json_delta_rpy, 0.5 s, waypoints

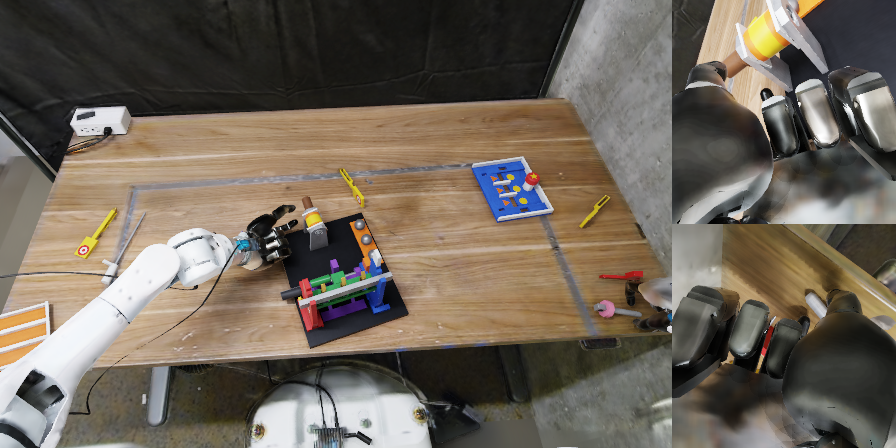R 318 -631 16, 2 -10 -99, -97 24 -4, 31, tips -19 -145 239, -18 -186 240, 3 -143 142, 23 -147 143, 40 -148 124. L 592 79 81, 50 -87 0, -2 -1 -100, 43, tips -47 141 233, -46 194 233, -19 151 138, 1 153 133, 18 163 120. Camera 34 36 875, 55 -5 -83, -10 -100 0

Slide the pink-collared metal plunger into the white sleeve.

{"right": {"position": {"x": 2.4, "y": 2.5, "z": -9.4}, "rotation": {"roll": 0.0, "pitch": 0.0, "yaw": -0.5}, "grip": 0.09, "thumb": {"thumb_x": 4.5, "thumb_y": -9.5, "thumb_z": -3.7}, "index": {"index_x": 3.4, "index_y": 12.9, "index_z": -4.1}, "middle": {"middle_x": -0.1, "middle_y": -0.1, "middle_z": -0.1}, "ring": {"ring_x": 0.0, "ring_y": 0.0, "ring_z": 0.1}}, "left": {"position": {"x": 0.0, "y": 0.2, "z": -0.2}, "rotation": {"roll": 0.1, "pitch": 0.0, "yaw": 0.1}, "grip": 0.48, "thumb": {"thumb_x": 0.2, "thumb_y": 0.5, "thumb_z": -0.1}, "index": {"index_x": 0.1, "index_y": -0.2, "index_z": 0.0}, "middle": {"middle_x": 0.0, "middle_y": -0.1, "middle_z": 0.1}}}
